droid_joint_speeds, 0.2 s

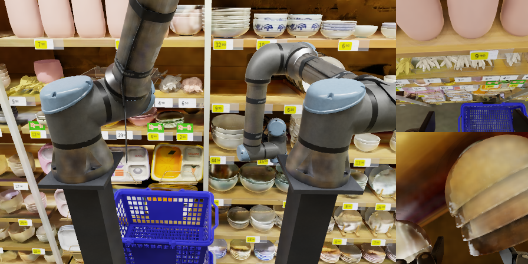R joints -76 -174 -97 68 64 219, 718 -391 -175, 91 -23 -35, 38 80 45, 66. L joints -45 -52 -109 -86 71 42, 371 363 440, 49 2 -87, -2 -100 -3, 88. Camera -575 -18 399, 90 3 -44, 3 -100 0

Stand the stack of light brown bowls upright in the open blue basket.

[-0.01, -0.01, 0.03, -0.02, 0.01, -0.01, 0.24, 0.00, 0.00, 0.00, 0.00, 0.00, 0.00, 0.00]
